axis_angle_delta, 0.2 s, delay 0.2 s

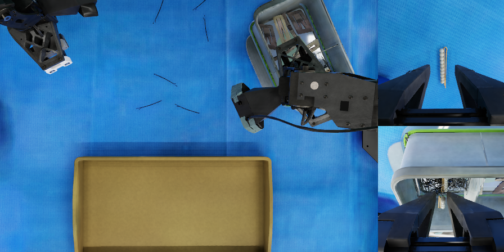R 92 -242 63, 18 -36 -91, 91 42 1, 7. L 172 251 42, 1 -1 -100, -89 -45 0, 26. Camera 3 0 699, 0 -2 -100, 0 -100 2

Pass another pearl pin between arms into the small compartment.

right position: 0.1 -0.1 -0.2; rotation: -0.86 -0.25 -0.45 0.7; gripper: 0.0
left position: -0.1 0.2 -0.5; rotation: 0.77 0.61 -0.20 1.1; gripper: 2.6
